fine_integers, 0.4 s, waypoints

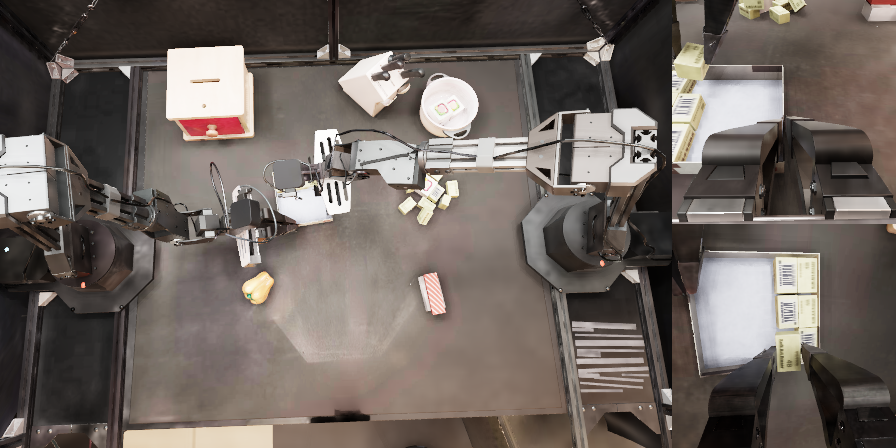R 135 43 55, 16 37 -92, 97 13 22, 19. L 53 95 28, 10 -90 -42, -99 -11 1, 1. Camera -146 15 917, 22 -1 -98, -4 -100 0
13545,4298,5452,-19131,-22643,-5933,1875,5346,9528,2754,16283,-14434,10244,74

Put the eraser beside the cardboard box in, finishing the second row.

13849,4109,3816,-19254,-22841,-5654,490,5336,9528,2752,16285,-14436,10256,0
